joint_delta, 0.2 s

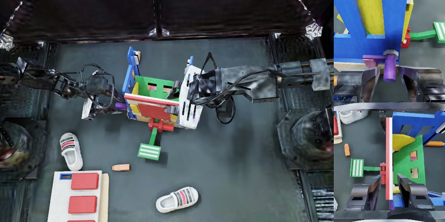R joints -4 -2 16 -12 47 -166, 60 -29 199, 18 46 -87, 97 -21 9, 29. L joints 40 -1 57 80 -36 -43, 119 132 70, -10 -78 -62, -99 15 -2, 27. Camera -231 -17 837, 39 0 -92, -3 -100 -1

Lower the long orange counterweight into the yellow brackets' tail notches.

R503496496502505497501 L504493505514499487505
